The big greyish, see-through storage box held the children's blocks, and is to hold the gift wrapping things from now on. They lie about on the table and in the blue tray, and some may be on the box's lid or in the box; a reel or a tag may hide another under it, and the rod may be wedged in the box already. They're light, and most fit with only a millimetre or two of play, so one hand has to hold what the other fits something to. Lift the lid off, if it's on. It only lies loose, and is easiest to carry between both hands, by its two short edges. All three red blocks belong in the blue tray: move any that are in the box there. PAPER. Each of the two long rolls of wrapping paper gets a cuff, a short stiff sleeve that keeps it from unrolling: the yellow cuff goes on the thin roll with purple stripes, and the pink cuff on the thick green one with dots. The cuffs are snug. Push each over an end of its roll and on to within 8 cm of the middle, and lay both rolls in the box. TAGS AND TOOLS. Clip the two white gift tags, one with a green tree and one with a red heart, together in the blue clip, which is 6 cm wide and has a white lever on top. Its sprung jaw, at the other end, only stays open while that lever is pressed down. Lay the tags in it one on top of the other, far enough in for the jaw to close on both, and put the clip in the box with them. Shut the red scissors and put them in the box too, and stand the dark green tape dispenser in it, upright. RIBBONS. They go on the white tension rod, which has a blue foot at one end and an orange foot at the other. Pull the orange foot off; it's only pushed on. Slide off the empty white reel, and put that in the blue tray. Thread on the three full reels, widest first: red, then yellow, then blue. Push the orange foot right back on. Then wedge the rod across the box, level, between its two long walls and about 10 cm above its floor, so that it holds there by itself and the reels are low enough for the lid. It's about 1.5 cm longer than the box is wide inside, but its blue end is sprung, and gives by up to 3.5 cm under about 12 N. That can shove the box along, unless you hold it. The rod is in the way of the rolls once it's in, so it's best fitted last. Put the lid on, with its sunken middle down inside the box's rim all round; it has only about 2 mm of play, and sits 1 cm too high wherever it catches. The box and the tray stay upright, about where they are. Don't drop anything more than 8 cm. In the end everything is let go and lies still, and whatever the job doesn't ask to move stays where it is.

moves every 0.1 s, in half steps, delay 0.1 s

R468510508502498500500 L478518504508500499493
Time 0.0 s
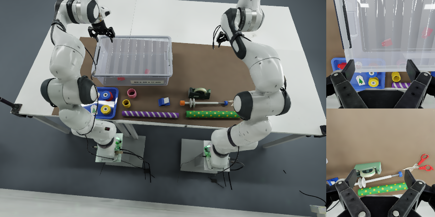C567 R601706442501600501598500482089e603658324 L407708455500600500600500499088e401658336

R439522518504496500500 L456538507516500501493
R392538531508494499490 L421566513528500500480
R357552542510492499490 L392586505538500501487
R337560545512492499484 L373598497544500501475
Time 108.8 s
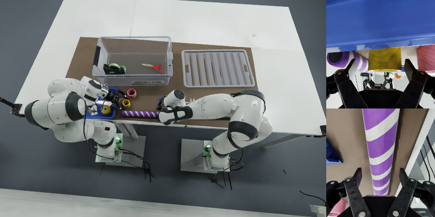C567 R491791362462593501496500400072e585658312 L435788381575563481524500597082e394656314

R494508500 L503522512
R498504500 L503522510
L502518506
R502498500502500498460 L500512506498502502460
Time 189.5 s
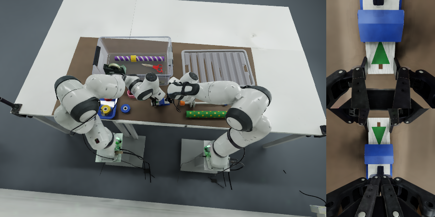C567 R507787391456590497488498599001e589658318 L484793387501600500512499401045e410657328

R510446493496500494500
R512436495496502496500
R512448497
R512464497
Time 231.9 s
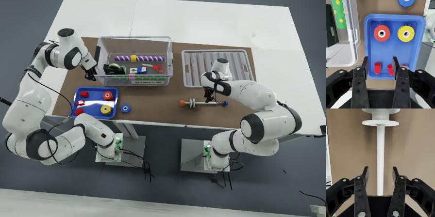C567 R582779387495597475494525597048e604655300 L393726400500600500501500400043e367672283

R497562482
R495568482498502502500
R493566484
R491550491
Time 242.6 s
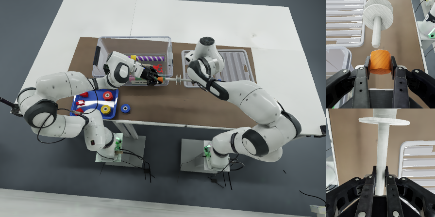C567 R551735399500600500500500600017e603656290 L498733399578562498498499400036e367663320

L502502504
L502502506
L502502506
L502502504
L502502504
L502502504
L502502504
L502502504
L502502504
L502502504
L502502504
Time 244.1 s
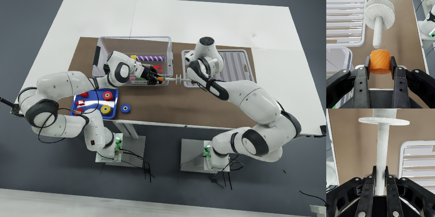C567 R551735399500600500501500600017e603656291 L498733400578563498498499400036e368663320

hold
L480510499507502510490
L460522499513506519490
L452542497523512537490
L454558495530516550490
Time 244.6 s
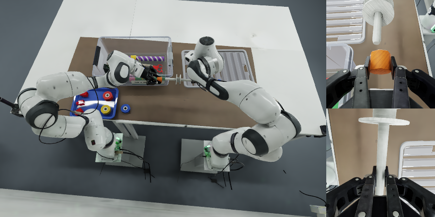C567 R550735399500600500501500600017e603656291 L495735401572569500495505400036e370662318

L465570492536518558490
L476574494538518562490
L482578495538518562490
L482576497538520562490
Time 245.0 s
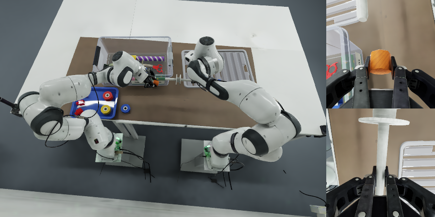C567 R550735399500600500501500600017e603656291 L489745399547588509481520404036e378660312

L480574499536522562490
L480570501536522562490
L482566503534522564490
L486562503532524564490
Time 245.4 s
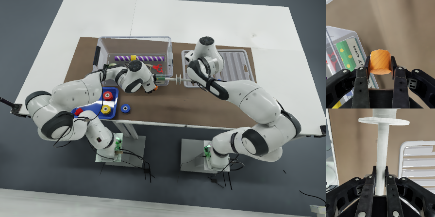C567 R550735399500600500501500600017e603656291 L485757399516596524462528412036e389657310

L490558503526524564490
L492558505524524564490
L496560506519524567490
L498564506513522569490
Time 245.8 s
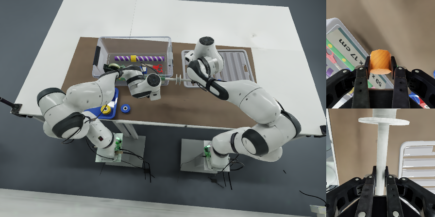C567 R550735399500600500501500600017e603656291 L480766398484591538443523421036e401657314

L504574506509520566490
L508584505504518564490
L512584505501514546490
L516580503500510530490
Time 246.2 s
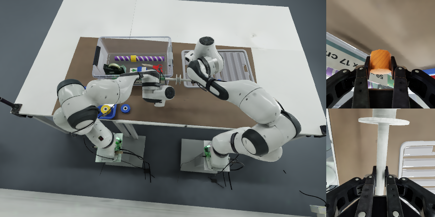C567 R550735399500600500501500600017e603656291 L478777398458579544431504427036e414658324

L516568501499506514490
L512554499500504506490
L512542497
L512538495
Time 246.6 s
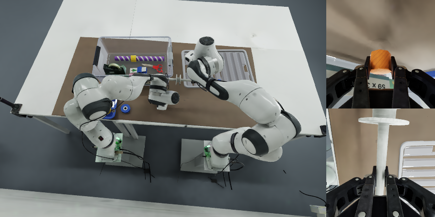C567 R550735399500600500501500600017e603656291 L478787399453576544431499428036e423661333

L514528495
L516520493500506496490
L518512495498506496490
L518506495498506496490
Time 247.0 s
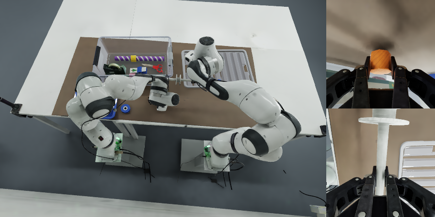C567 R550735399500600500501500600017e603656291 L478790399452576544431499428036e425662334

L516506495500506496490
L516506495500506496490
L512506495
L506506496
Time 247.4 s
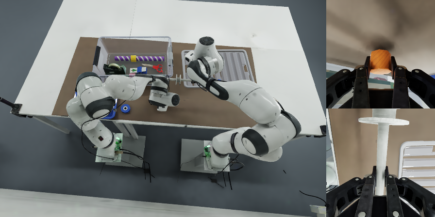C567 R550735399500600500501500600017e603656291 L480790399454576545430500429036e425662334

L500504498498502500522
L496504498498500500522
L496502500500500500522
L496500498500500500518
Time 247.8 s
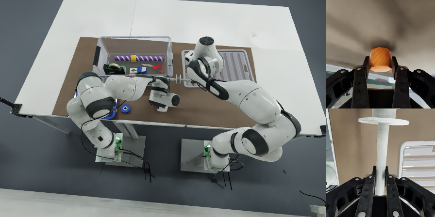C567 R550735399500600500501500600017e603656291 L480791399455577545429500429053e426662334

L498500498500500500505
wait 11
L509472485498498496500
L518444473497498492500
L498412468490488473500
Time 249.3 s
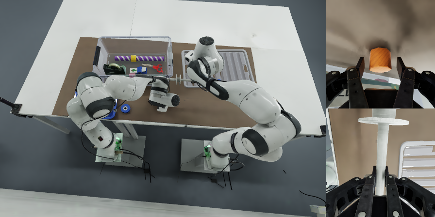C567 R550735399500600500501500600017e603656291 L481790398455577546429501429058e423661332

L472388468483480453500
L444378480478474439507
L423376491477472431507
L432384497473468432510
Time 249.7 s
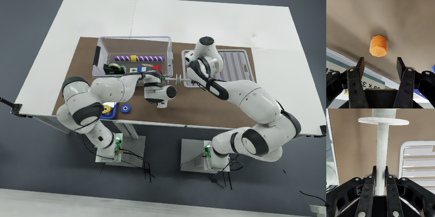C567 R550735399500600500501500600017e603656291 L479776396471590533440510420065e410658321

L456394497467468432500
L494402498462468436506
L524408504458468439500
L555412508454470443506
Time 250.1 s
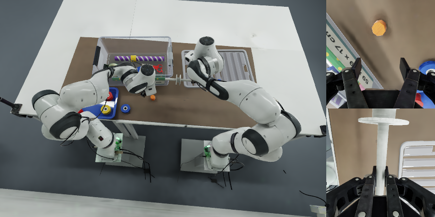C567 R550735399500600500501500600017e603656291 L474760397499599514460513409071e393657310

L573410511448470445500
L587406514444472448506
L598404521442472450500
L604406529442474450506
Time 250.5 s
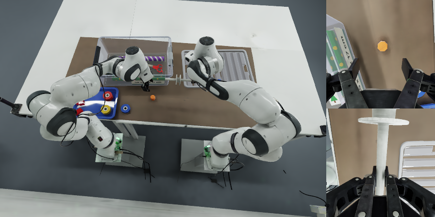C567 R550735399500600500501500600017e603656291 L482747399527596493480498402077e390657313

L608410533442474450500
L611410534442476450507
L611410534442476450500
L613408534444476448507
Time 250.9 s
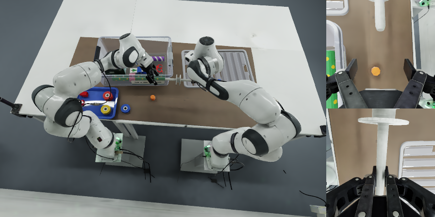C567 R550735399500600500501500600017e603656291 L496734402553581474494473404084e395656321

L616408532446474448500
L608436519459482459500
L599464505470488470500
L572478497481496481500
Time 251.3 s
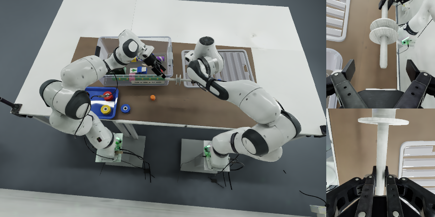C567 R550735399500600500501500600017e603656291 L509726406572561467498454411087e400657327

L550482499489500487500
L532478504493500490500
L524474506495500490500
L522474506495500490500
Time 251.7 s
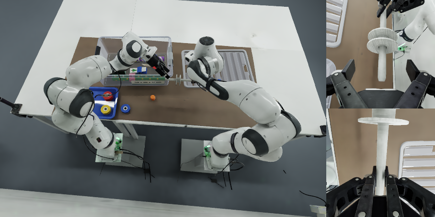C567 R550735399500600500501500600017e603656291 L513726405573559465498451413087e403657329

L522476504495500490500
L516482505498502494500
L512492503
L508498501
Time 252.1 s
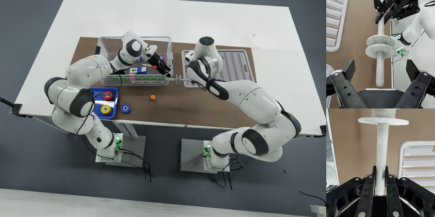C567 R550735399500600500501500600017e603656291 L515723405575556464497450414087e403657330

L504500502
hold
hold
hold
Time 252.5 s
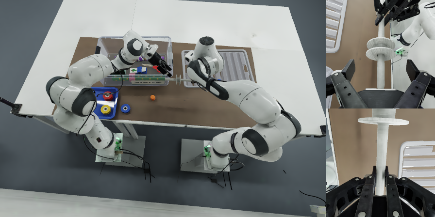C567 R550735399500600500501500600017e603656291 L516723406575556464496449414087e405657330

L498500498
L498500496
L498500496
L498500496
hold
